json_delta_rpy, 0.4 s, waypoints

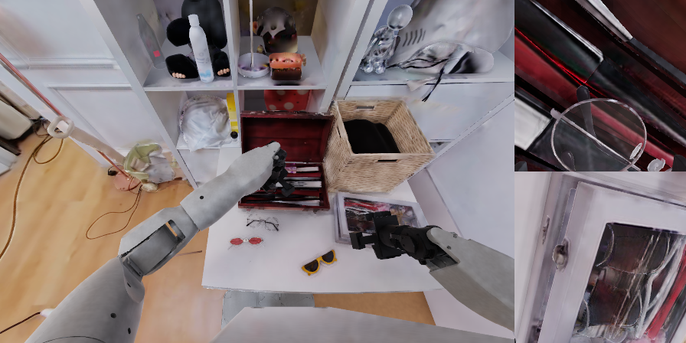R 325 -302 177, 34 -2 -94, 93 14 33, 80. L 548 4 85, 0 0 -100, -62 79 0, 66. Base. Head 0 58. Camera 160 60 804, 53 0 -85, 0 -100 0

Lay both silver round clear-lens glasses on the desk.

{"right": {"position": {"x": -0.1, "y": 0.1, "z": -0.1}, "grip": 0.88}, "left": {"position": {"x": -7.1, "y": -5.1, "z": -21.8}, "rotation": {"roll": -0.1, "pitch": 0.8, "yaw": -0.6}}, "base": {"forward": -0.1, "left": 0.0, "turn_left": 0.0}}
